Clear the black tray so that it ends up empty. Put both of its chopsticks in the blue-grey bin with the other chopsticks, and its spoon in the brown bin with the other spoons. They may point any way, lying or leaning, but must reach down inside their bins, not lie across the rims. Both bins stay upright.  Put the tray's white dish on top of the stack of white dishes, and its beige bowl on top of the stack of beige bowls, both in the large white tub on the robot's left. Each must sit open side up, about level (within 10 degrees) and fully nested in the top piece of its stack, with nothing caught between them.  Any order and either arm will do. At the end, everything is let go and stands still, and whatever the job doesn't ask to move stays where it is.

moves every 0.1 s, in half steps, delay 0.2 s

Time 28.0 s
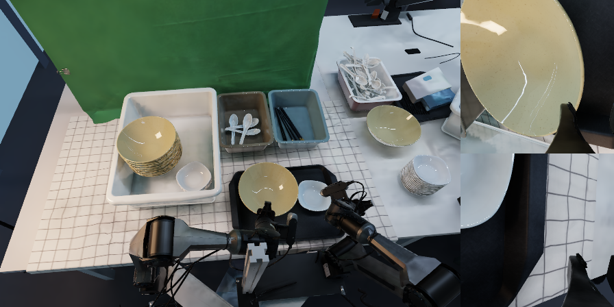C558 R602723335555576534578439511026 L524719324508582556486557419036

L518542522
L517528517
L512522519
L511520519
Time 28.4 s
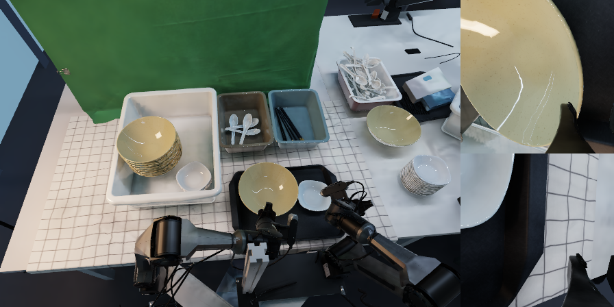C558 R602723335555576534578439511026 L525725326506582557485557419036

L509522517
L507520515
L505518514
L505518514
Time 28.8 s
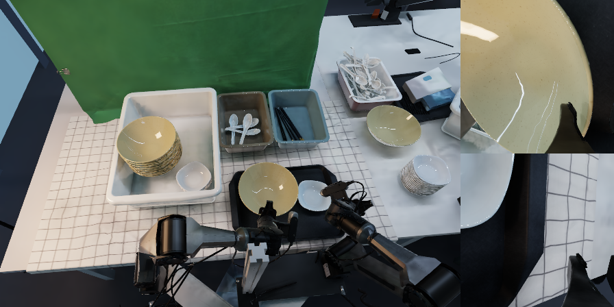C558 R602723335555576534578439511026 L526728329507582557485557419036

L505518514
L503518512
L501514508
L502508506
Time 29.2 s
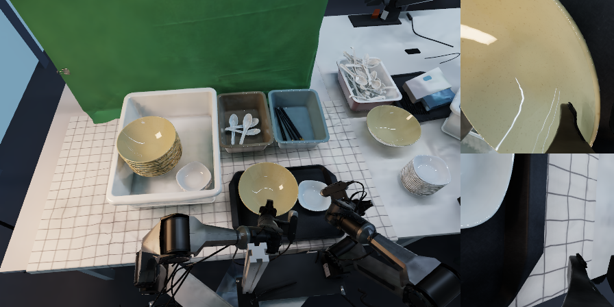C558 R602723335555576534578439511026 L526730331507582557485557419036

L502504504
L502504504
L502504502
L502502502
hold
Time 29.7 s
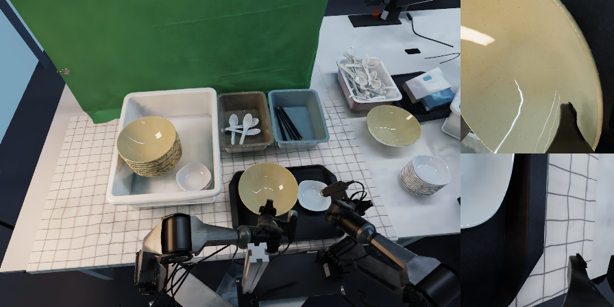C558 R602723335555576534578439511027 L526731331507582557485557419036

hold
hold
hold
hold
